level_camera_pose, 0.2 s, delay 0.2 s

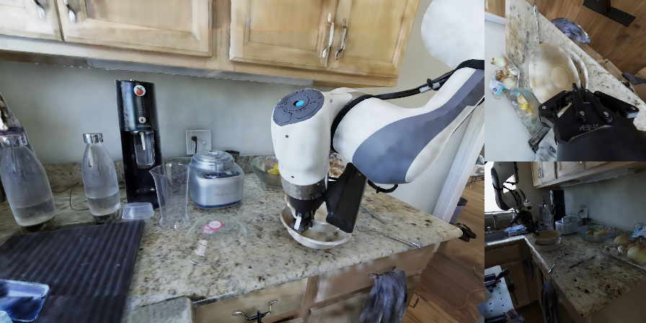R 187 294 434, 34 83 45, -50 56 -66, 8. Camera 398, 2 31 95, 100 -5 0
R547573359534583545450556434008

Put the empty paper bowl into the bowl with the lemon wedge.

R546579359532584545449555434000
